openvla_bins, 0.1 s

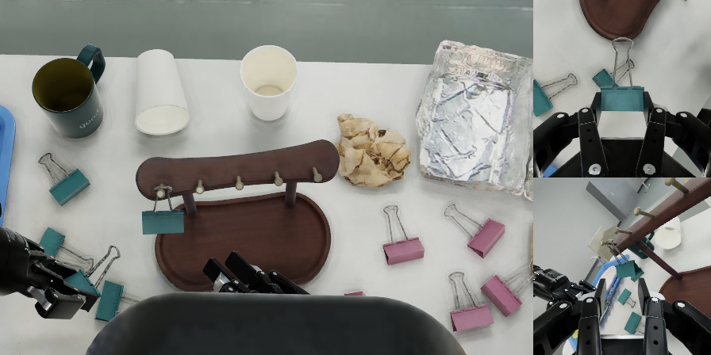R -48 103 1007, -68 -63 38, 55 -9 83, 40. L -232 135 1064, 51 32 80, 59 54 -60, 50. Camera 1149, 0 -35 -94

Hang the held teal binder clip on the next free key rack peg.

131 131 128 130 130 126 116 137 127 124 124 131 114 23
